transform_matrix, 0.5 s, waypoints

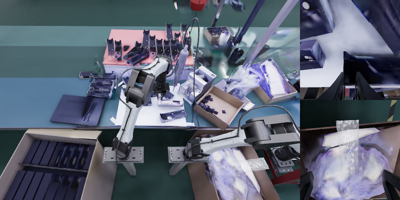R -24 -604 10, 1 -12 -99, -100 -8 0, 97. L 323 -29 66, -26 0 -97, 0 -100 0, 17. Camera -197 44 843, 54 -2 -84, -1 -100 1
right matrix: 0.079 -0.997 0.009 -0.024 -0.989 -0.080 -0.122 -0.604 0.123 0.001 -0.992 0.010; gripper: 0.097
left matrix: 0.966 -0.003 -0.258 0.323 -0.004 -1.000 -0.003 -0.029 -0.258 0.004 -0.966 0.066; gripper: 0.017

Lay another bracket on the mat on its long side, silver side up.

right gripper: 0.098
left matrix: 0.966 -0.003 -0.259 0.323 -0.001 -1.000 0.006 -0.026 -0.259 -0.005 -0.966 0.067; gripper: 0.040
